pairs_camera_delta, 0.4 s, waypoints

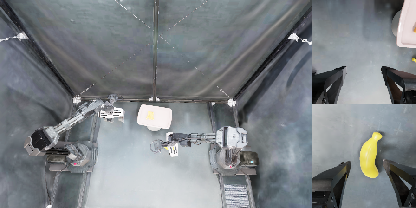R 105 290 1214, -2 45 89, -16 -88 44, 55. L -235 103 1118, 20 46 86, 98 -4 -21, 62. Camera 1250, 2 -45 -89

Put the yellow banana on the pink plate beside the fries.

R: position x=-1 y=+7 z=+16 rotation rx=+0.1 ry=+0.0 rz=-0.1 grip=-1 | L: position x=+0 y=+0 z=+0 rotation rx=-0.1 ry=+0.0 rz=+0.0 grip=+1
